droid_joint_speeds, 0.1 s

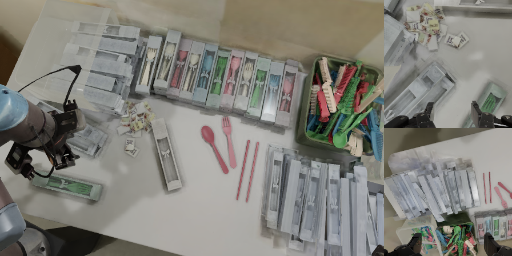R joints 44 -126 111 -93 -71 -40, 371 -373 401, 44 1 -90, 4 100 3, 87. L joints 62 -113 138 -115 -90 199, 316 288 128, -1 0 -100, -73 -69 0, 55. Camera 310 -59 856, 24 11 -96, 42 -91 0

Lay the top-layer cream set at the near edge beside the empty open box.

[0.00, 0.00, 0.00, 0.00, 0.00, 0.00, 0.01, 0.00, 0.79, -0.72, -0.08, 0.02, -1.19, 0.37]
